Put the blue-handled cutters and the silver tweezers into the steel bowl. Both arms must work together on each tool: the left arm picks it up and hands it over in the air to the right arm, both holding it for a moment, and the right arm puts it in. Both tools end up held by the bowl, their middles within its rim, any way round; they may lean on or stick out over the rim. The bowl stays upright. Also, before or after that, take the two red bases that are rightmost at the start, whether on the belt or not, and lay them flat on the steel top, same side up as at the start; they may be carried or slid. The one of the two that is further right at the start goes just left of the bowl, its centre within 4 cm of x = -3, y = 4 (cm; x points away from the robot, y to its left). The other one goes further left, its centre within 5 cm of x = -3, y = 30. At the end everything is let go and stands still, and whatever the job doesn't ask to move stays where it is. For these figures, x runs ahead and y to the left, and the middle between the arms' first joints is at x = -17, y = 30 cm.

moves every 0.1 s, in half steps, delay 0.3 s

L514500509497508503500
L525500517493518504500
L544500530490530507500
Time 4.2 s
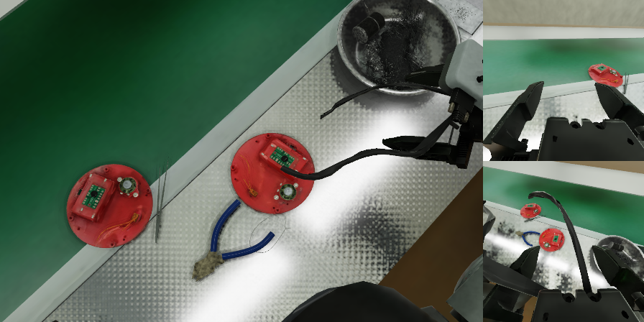C571 R549631312425559530540504591082e593627267 L439658249451532581585497552082e505649197

L555500536487538510500
L562504537486542508500
L563502539484542510500
L565504540486542508500
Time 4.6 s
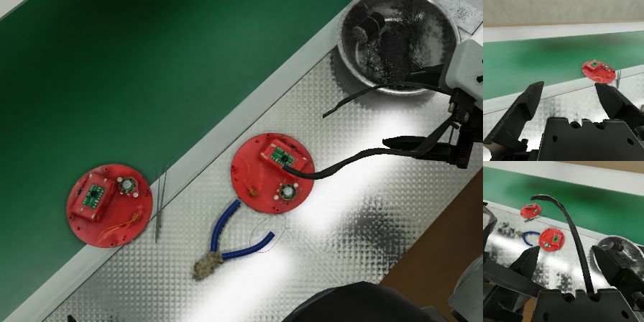C571 R549631312425559530540504591082e593627267 L444658252460535585591500542082e505648195

L566508539486542506500
L566510536484542504500
L566508536484542504500
L566510536483542503478
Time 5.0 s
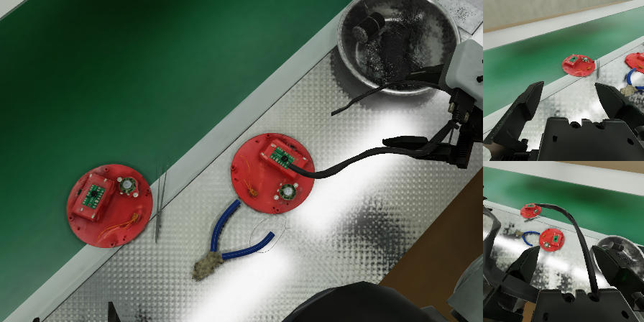C571 R549631312425559530540504591082e593627267 L455659259481540589598508518082e502647192

L565512534484542501478
L565514532483542500488
L566518530483542500500
L566522527482542498500
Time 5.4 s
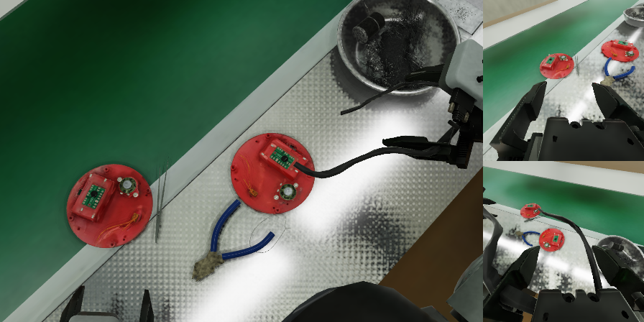C571 R549631312425559530540504591082e593627267 L465660264500547588599510494072e497646192

L566524527482540498500
L562526526480540497500
L558528522482536496500
L538524513486524497500
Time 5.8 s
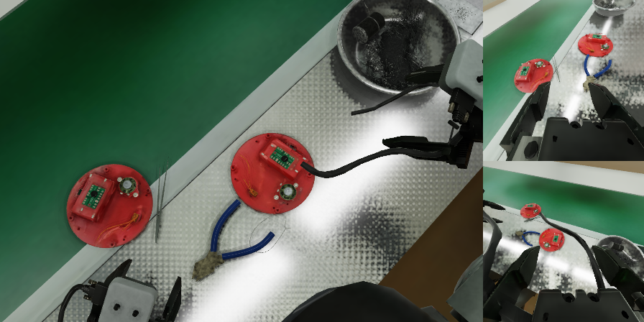C571 R549631312425559530540504591082e593627267 L477662270523554581594509467060e490646195

L531522509489520497500
L525518511490518499500
L524516513492516500500
L520514511494514500500
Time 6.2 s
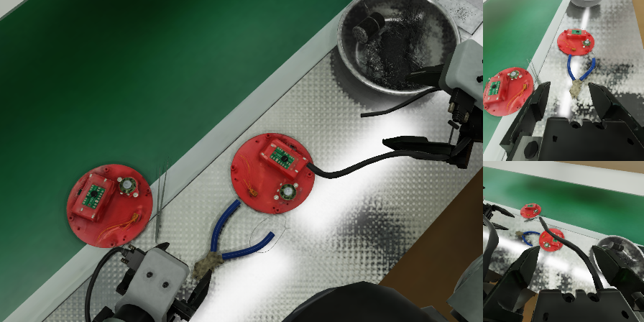C571 R549631312425559530540504591082e593627267 L488666275542561567584503445060e485645202

L515510510496512501500
L507504507499506501500
L504506504499504501500
L503510506
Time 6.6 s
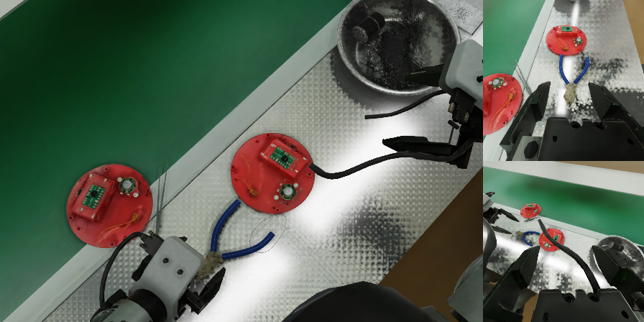C571 R549631312425559530540504591082e593627267 L493668276548563561579499438060e484645205

L503514506499504501500
L503512509500506500500
L499508507
L497502506
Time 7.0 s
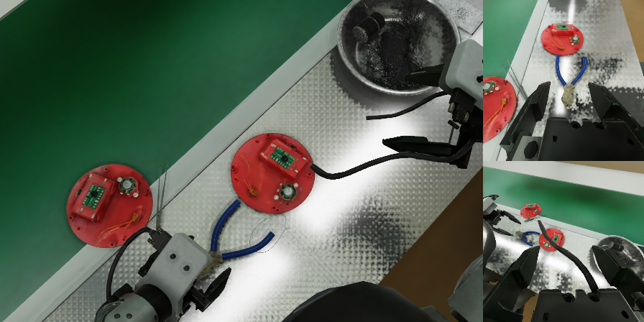C571 R549631312425559530540504591082e593627267 L495670276551564557576498435060e484645206

L497496506
L497496506
L497496506
L497496503
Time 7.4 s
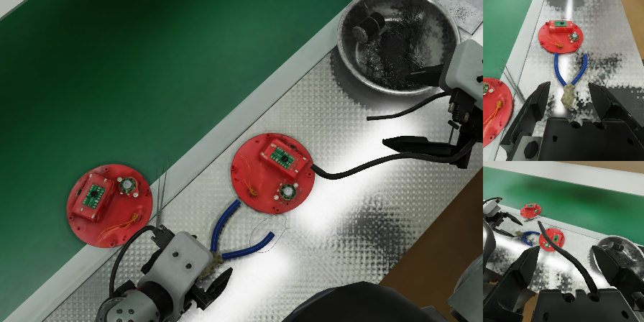C571 R549631312425559530540504591082e593627267 L495672277552564556574497433060e484645207

L499498501
hold
hold
L499504501
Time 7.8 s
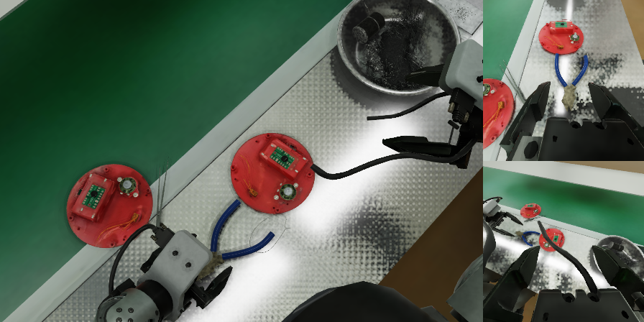C571 R549631312425559530540504591082e593627267 L495672277552564556574498433060e484645207

L501510501501502501500
L501516501499504501500
L503514500
L503516500
L501516499
L501518499
L501520499
